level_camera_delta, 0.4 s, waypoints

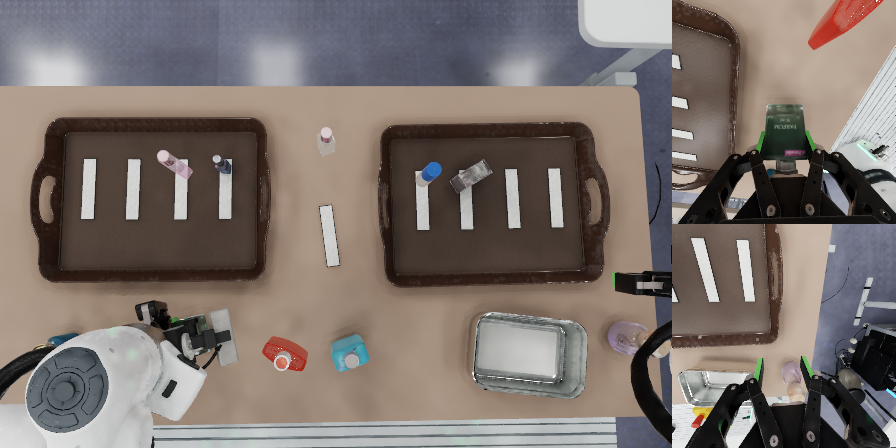R 488 736 -11, 0 100 6, 100 1 0, 65. L -235 781 -109, -2 100 0, 25 1 -97, 64. Camera 854, 3 99 10, 100 -3 0

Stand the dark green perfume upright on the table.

R519489445497500500499 L523496521490499534459
